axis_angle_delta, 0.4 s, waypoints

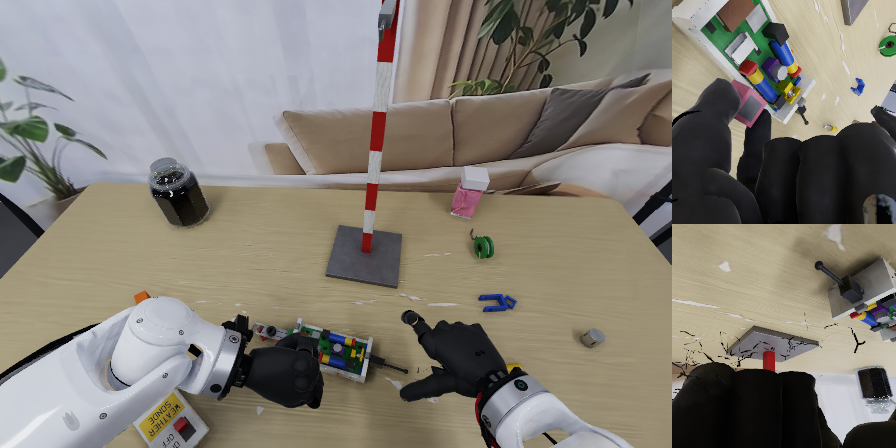R 338 -147 105, 13 62 -78, -99 12 -7, 85, tips -27 -86 212, -11 -204 208, -4 -128 129, 4 -129 100, 23 -132 101. L 330 49 80, 36 -7 -93, -16 -99 1, 19, tips -11 147 192, -1 165 183, -21 139 96, -6 135 87, 10 128 81. Camera 161 -12 621, 68 1 -74, 0 -100 -1

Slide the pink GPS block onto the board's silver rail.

right position: 0.0 4.0 -1.5; rotation: 0.66 0.38 -0.65 4.2; gripper: 8.8; thumb: 0.1 -0.1 0.0; index: 0.1 0.1 0.0
left position: 0.8 -0.4 -2.2; rotation: -0.04 -0.02 -1.00 4.4; gripper: 0.0; thumb: 0.0 0.0 0.0
